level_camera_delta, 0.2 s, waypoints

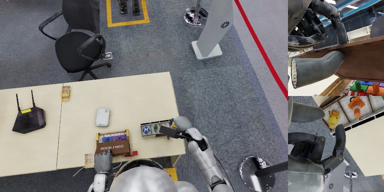R 146 1147 387, -30 94 -16, -48 0 88, 21, tips -44 150 33, -12 170 84, -19 120 31, -40 123 35, -59 115 34. L -201 1172 250, -4 79 61, 6 61 -79, 7, tips 45 -121 79, 40 -139 115, 16 -111 61, -1 -116 67, -23 -112 66. Camera 1305, -1 89 46, 100 2 0

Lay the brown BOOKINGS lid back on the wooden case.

R500500500500500500503t500500500i500500500 L502529478498500500509t500500500m500500500
